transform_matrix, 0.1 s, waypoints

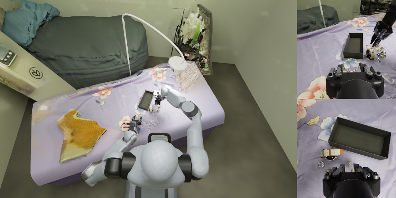R 654 -11 44, 13 29 -95, 99 -5 12, 27. L 490 144 96, 84 -14 -52, -16 -99 1, 49. Camera -123 40 1439, 51 1 -86, 3 -100 1
right matrix: 0.014 0.991 0.133 0.654 0.956 -0.052 0.288 -0.011 0.292 0.124 -0.948 0.044; gripper: 0.027
left matrix: 0.520 -0.159 0.839 0.490 -0.073 -0.987 -0.142 0.144 0.851 0.012 -0.525 0.096; gripper: 0.049

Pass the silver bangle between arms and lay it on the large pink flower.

right matrix: 0.015 0.991 0.133 0.655 0.956 -0.053 0.289 -0.012 0.293 0.123 -0.948 0.044
left matrix: 0.573 -0.149 0.806 0.468 -0.073 -0.989 -0.131 0.196 0.817 0.016 -0.577 0.081; gripper: 0.047
